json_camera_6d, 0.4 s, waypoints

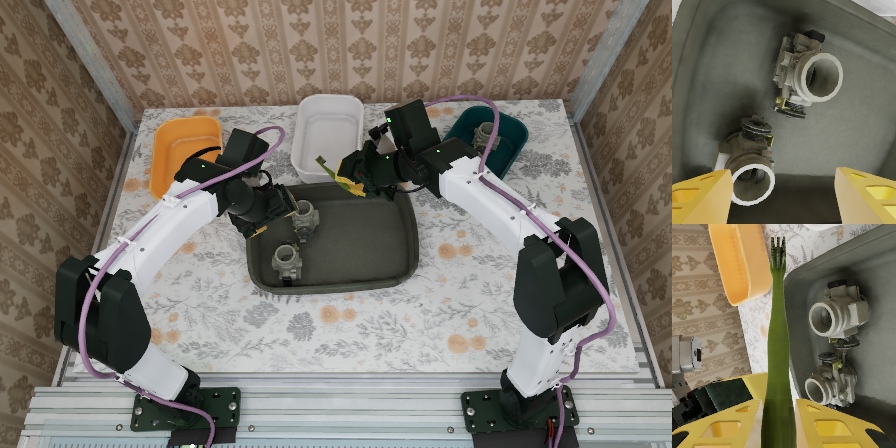R 15 -83 907, -74 11 66, 61 53 59, 16. L -119 -13 944, 31 21 93, 85 -49 -17, 54. Camera 956, -5 -50 -86
{"right": {"position": [0.015, -0.083, 0.907], "rotation": [0.283, -0.838, 0.466, 0.605, 0.533, 0.591], "gripper": 0.016}, "left": {"position": [-0.119, -0.013, 0.944], "rotation": [-0.419, -0.843, 0.336, 0.853, -0.493, -0.172], "gripper": 0.054}}

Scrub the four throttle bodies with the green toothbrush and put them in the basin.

{"right": {"position": [-0.015, -0.130, 0.885], "rotation": [0.551, -0.655, 0.517, 0.400, 0.751, 0.525], "gripper": 0.000}, "left": {"position": [-0.114, -0.080, 0.916], "rotation": [-0.677, -0.571, 0.464, 0.428, -0.819, -0.383], "gripper": 0.041}}
